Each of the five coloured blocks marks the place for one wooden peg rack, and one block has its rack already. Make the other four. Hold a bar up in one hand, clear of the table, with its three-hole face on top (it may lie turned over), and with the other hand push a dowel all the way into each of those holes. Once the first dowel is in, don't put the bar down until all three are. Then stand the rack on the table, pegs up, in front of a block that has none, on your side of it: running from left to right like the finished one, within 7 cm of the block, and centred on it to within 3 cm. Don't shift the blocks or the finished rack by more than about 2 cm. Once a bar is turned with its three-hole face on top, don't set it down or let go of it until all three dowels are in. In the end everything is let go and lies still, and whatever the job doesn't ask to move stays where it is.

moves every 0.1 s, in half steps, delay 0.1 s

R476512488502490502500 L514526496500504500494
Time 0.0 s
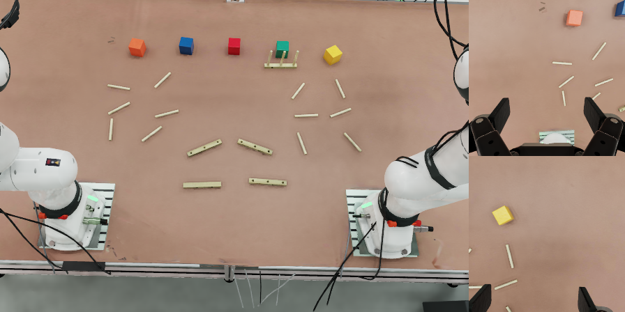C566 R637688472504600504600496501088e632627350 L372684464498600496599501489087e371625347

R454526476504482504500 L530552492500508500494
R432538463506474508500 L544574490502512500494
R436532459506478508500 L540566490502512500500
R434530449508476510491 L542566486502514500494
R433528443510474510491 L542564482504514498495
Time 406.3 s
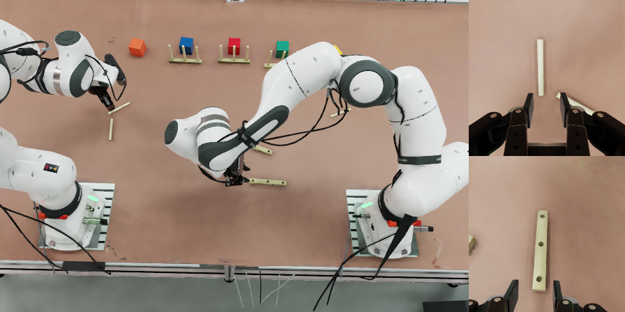C566 R516779355562578496494500400039e577670377 L388777421500600501556501417035e373625344

R516538494500504506500 L512562530
R508540492500506504500 L510558524
R502538494500506504500 L508552520
R496534496e504536522 L506544516
R492530496e504538522 L506538514
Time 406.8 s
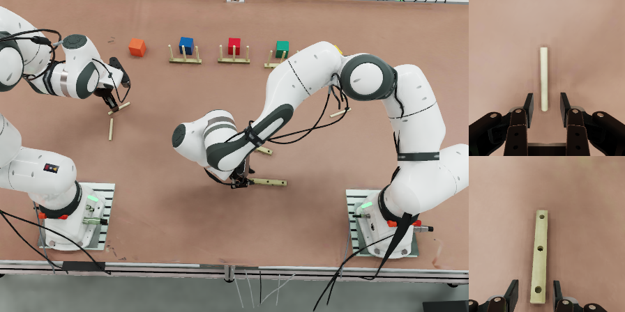C566 R519784355562578495493499400039e580674382 L389784424500600500556500417035e375627354

R494528496 L506534512
R498524496 L504530512
R500518498 L504528512
R498514500e504532518 L504526510
R496512500e504534518 L504524510
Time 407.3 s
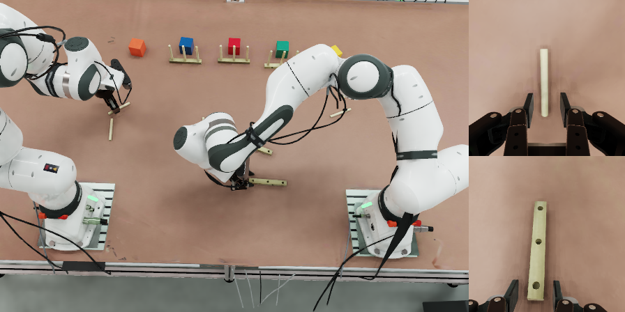C566 R519788354561579495493499400039e580679385 L389787424500600500556500417035e375628357

R496508498 L504524510
R498510496 L504524510
R498508498 L504524512
R498506500e504530514 L504524512
R496504502e502528512 L504522512
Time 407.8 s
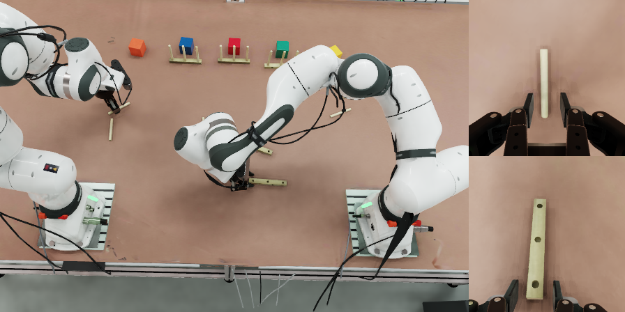C566 R519789354560579495493499400039e581682387 L389787424500600500556500417035e376629358

R496504498 L504522510
R496508498 L504522510
R496508500 L504520510
R496506500 L504520510
R496504500 L504520510
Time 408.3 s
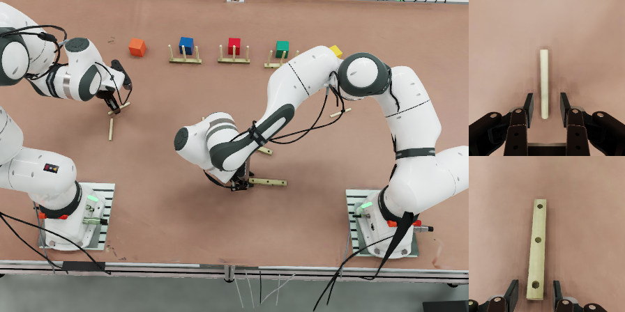C566 R519789354560580495493499400039e581684388 L389788424500600500556500417035e376629358

R496504500 L504520510
R496504500 L504520510
R498504500 L502520508
L502516506
L500510504
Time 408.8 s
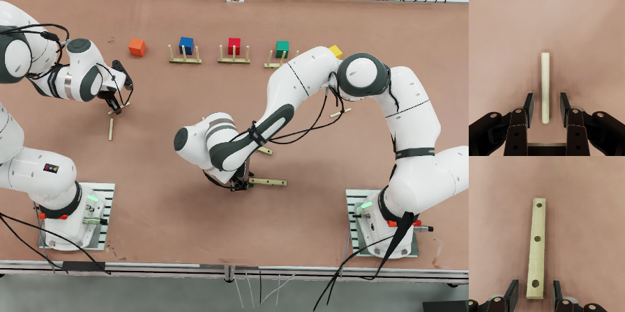C566 R519789354560580495492500400039e581685388 L390790425500600500556500417035e376630360

L498502504
hold
L498496502
L498496500
L498496500
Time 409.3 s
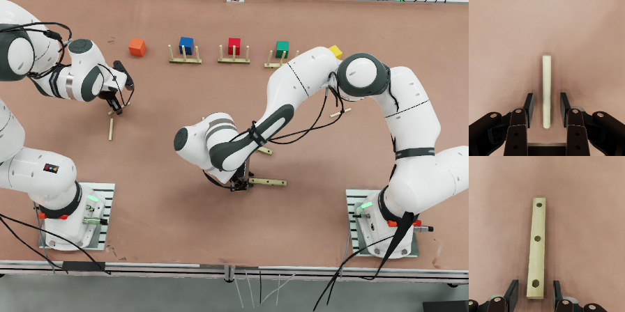C566 R519789354560580495492500400039e581685388 L390791425500600500557500418035e376631362

L498498500
L498498500
L498498498
L498498498
L496498498
R498500500500498500461 L496498500500500502464
R498500500500498500461 L496498500500500502464
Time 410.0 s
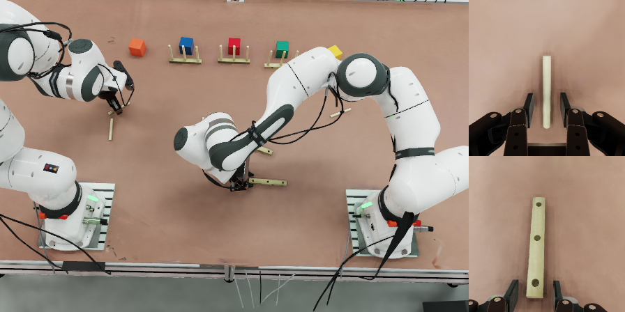C566 R519789354560579495492500400038e581685388 L390791425500600500557500418035e376631362

R498500500500498500463 L498498498500500500465
R500500500500500500478 L498498498498500500479
R500500500500500500483 L498498496498500500492
R500500502500500500483 L498498496498500500492
R500500502500500500483 L498498496498500500492
L498498496
L498498496
L498498496
L498498496
L498498496
L498498496
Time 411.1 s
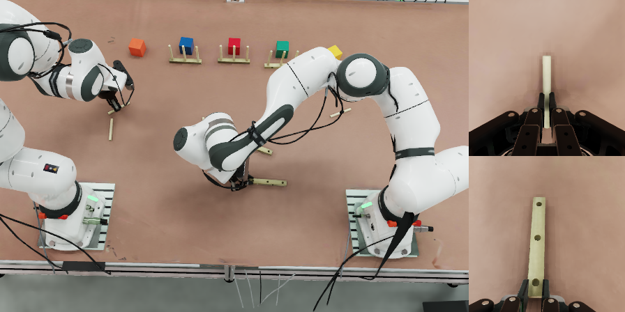C566 R518789354560580495492500400017e581685388 L390791426500600500557500418008e376631362

L498498496
hold
hold
hold
hold
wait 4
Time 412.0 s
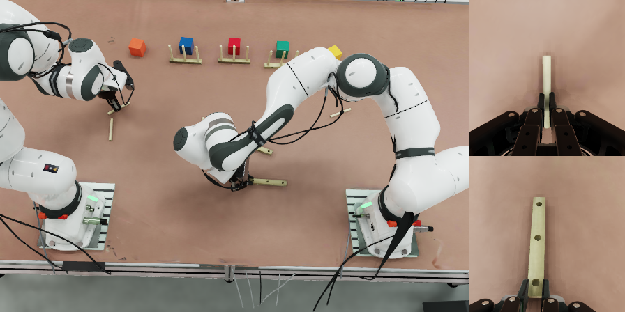C566 R518789354560580495492500400017e581685388 L390791425500600499557500418008e376631362

hold
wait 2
R500470500
R500440502
R500410502
R502418500
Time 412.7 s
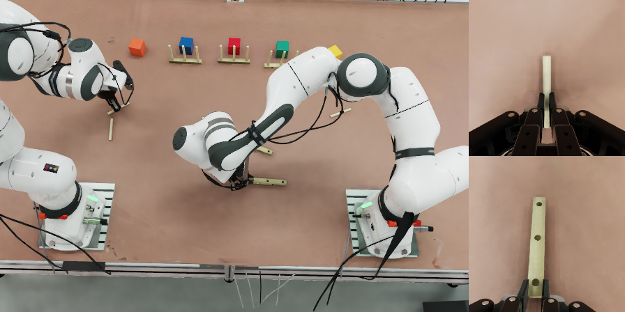C566 R518787354561579495492500400017e581685388 L390791425500600499557500418008e376630362

R508416510500514500490
R512418520500524500490
R518424532498538500490
R518428540498546500490e560470531
R520438546498552500490e564474533
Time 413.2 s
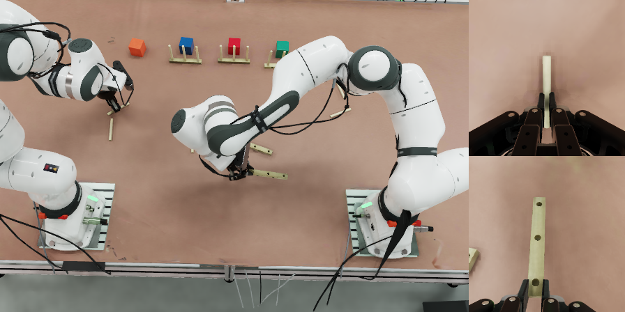C566 R518774359559580490482501402017e586679389 L389791425500600499557499418008e376630362

R518446544496554498490 L502498504
R516456538496552498490 L504468504
R510462530498548498490 L508438504500498500492
R506466524498544500490 L510412504498496500492
R502464524500546502490 L528400506490490500492
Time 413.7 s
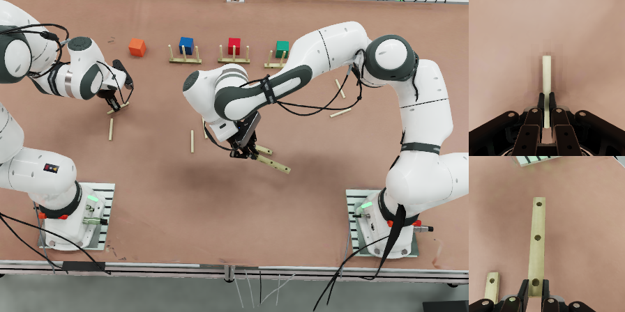C566 R521767369554579472454500411017e597677395 L390787424500600498557499418008e376629359

R502462528500548502490e552458505 L546400508482482498492
R502466524500540502490e544458500 L548424512484482498492
R504464530500542502490 L562438519478476500492
R506468532502544500490 L572448519472472500492
R504474526502540500490 L566462519474474500492
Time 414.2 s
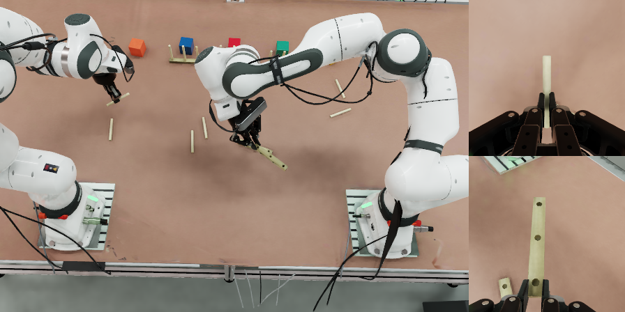C566 R522763376545579458433499426017e604675398 L396771423502599487563489423008e375625346

R506474528502542500490 L574460525472472502492
R508472532502546500490 L578462525468470502492
R506476524502540500490 L568474527472472502492
R510472528502542500490e548452490 L574472531470472502492
R510470528502544500490e552448487 L576472531466470502492
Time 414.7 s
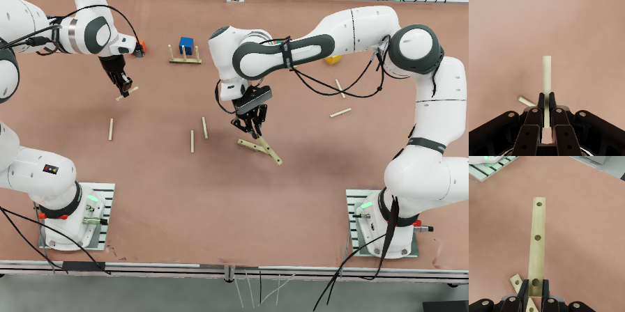C566 R523759384534579449417499444017e612673399 L407760422506595471573475436008e376626348

R510474520502538500490 L566478529470474504492
R514476526502542500490 L570474533468472504492
R514476530502546498490 L576472533466470504492
R512480522502540498490 L566478531470472504492
R512478526502542498490e546450478 L570474533468472506492
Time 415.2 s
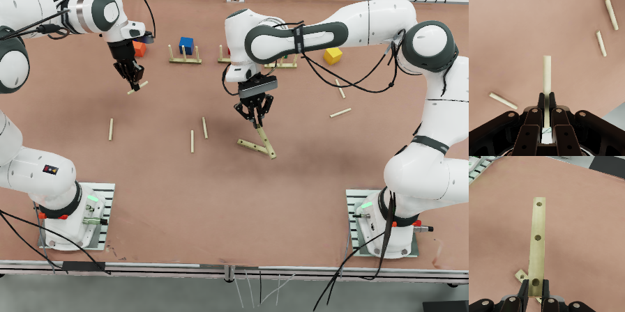C566 R523755391521579442406499465017e620669399 L419751423514588454580463453008e378628356

R510476528502544498490e548446474 L574472533466470506492
R508478522502540498490 L564478531470474508492
R512476528504542498490 L568476533468472508492
R514476532504546498490 L572474533464470508492
R512480526502540498490 L562482531470474508492
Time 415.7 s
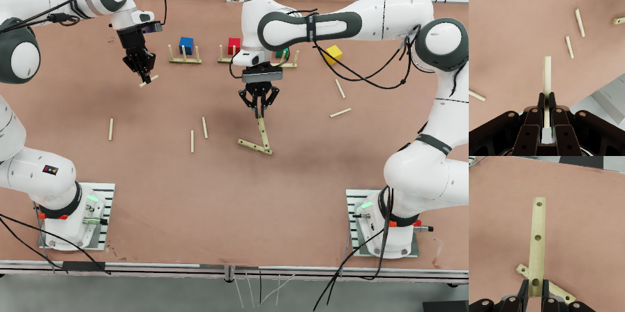C566 R524751398507578438401499487017e627665398 L431742423523578442585455473008e380632364

R514478528502544498490 L564480533468474508492
R512474530502546498490 L570476533464472508492
R508476522502540498490e536448466 L560482531468474508492
R510472526502542498490e536444460 L564480533466474508492
R508472530502546498490 L570476533464472508492
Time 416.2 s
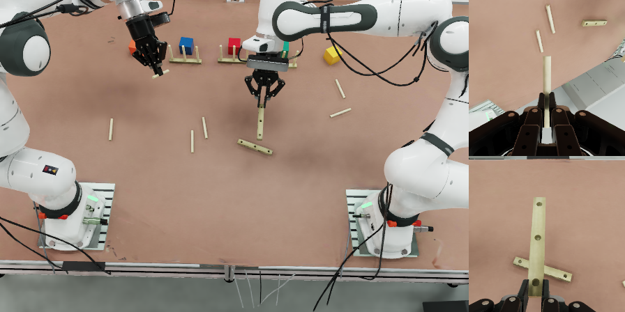C566 R526748406492578438401499511017e634662396 L443733424533565432587450495008e381636371

R508476526502542496490 L560484531468476510492
R512476530502544496490 L562482531466474510492
R512474532502548496490 L568478531464472510492
R508478526502542498490 L558484529468476510492
R510476528502544498490 L560482529466476510492
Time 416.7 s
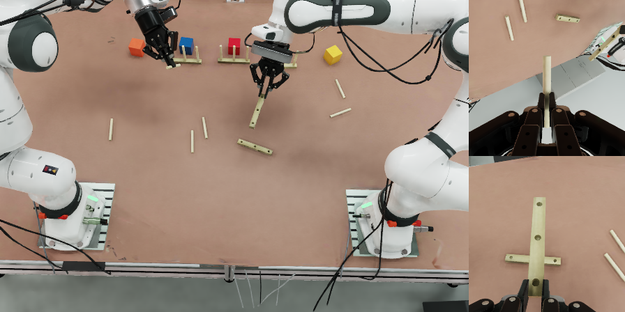C566 R527744414478578442406499535017e640657393 L455723426545551427585450517008e383639376

R510474532500546498490e523442448 L566478529462474510492
R508478526500542498490e514446450 L556484529466476510492
R512476532502544496490 L560484529464476510492
R514478538504548494490 L564480529462474508492
R512482532502542494490 L556486527466476508492
